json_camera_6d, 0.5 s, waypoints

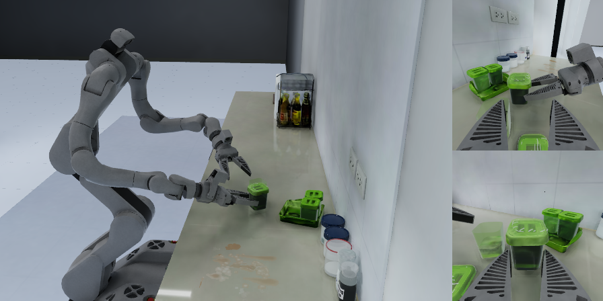R 101 199 1818, 86 19 47, 40 32 -86, 62. L 54 104 1910, 37 64 -67, -92 13 -38, 91. Camera 873, 0 -94 -34
{"right": {"position": [0.101, 0.199, 1.818], "rotation": [0.315, -0.929, -0.195, 0.399, 0.316, -0.861], "gripper": 0.062}, "left": {"position": [0.054, 0.104, 1.910], "rotation": [0.157, -0.753, -0.639, -0.916, 0.131, -0.379], "gripper": 0.091}}

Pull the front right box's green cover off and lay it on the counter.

{"right": {"position": [0.096, 0.211, 1.826], "rotation": [0.316, -0.930, -0.191, 0.404, 0.314, -0.859], "gripper": 0.021}, "left": {"position": [0.082, 0.111, 1.882], "rotation": [0.149, -0.750, -0.644, -0.914, 0.144, -0.380], "gripper": 0.093}}
